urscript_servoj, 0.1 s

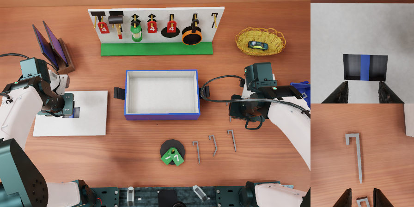R joints 3 84 48 -44 1 15, 265 -239 69, 16 -1 -99, -21 -98 -3, 25. L joints 15 92 55 -45 0 15, 286 332 69, 14 4 -99, 2 -100 -4, 33. Camera 56 26 795, 32 1 -95, -1 -100 -1
servoj([0.0522, 1.4685, 0.8310, -0.7690, 0.0213, 0.2557]) # right
rq_move(189) # right
servoj([0.2663, 1.6109, 0.9637, -0.7778, -0.0063, 0.2689]) # left
rq_move(167) # left

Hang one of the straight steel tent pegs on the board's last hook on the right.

servoj([0.0670, 1.4900, 0.8312, -0.7641, 0.0081, 0.2446]) # right
rq_move(169) # left
